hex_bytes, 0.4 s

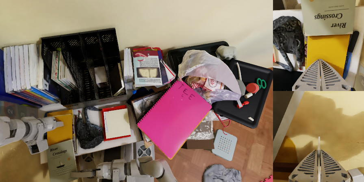R -262 799 -159, -99 10 -9, -10 -100 0, 9. L -355 796 69, 11 98 16, -96 15 -23, 0. Camera 832, 3 95 30, 100 -3 0

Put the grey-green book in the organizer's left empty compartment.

9C184475E81E9547ECFFF800800800800800800FFF
